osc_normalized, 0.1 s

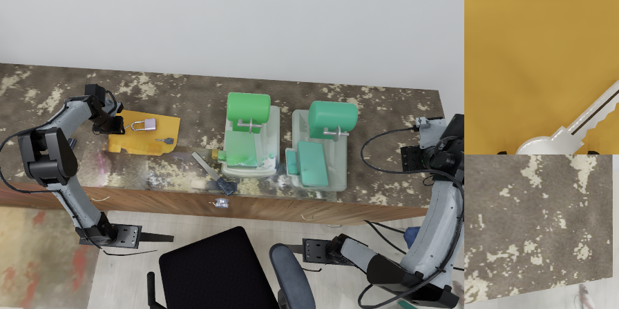R 268 -553 313, 40 -44 -80, 0 -88 48, 77. L 406 461 18, 9 -2 -100, 1 -100 3, 34. Camera 5 -41 950, 34 2 -94, 7 -100 0

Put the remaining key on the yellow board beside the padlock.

[0.030, 0.067, -0.006, 0.022, -0.027, -0.009, -0.02, 0.003, -0.002, 0.046, 0.004, -0.021, -0.001, -0.43]
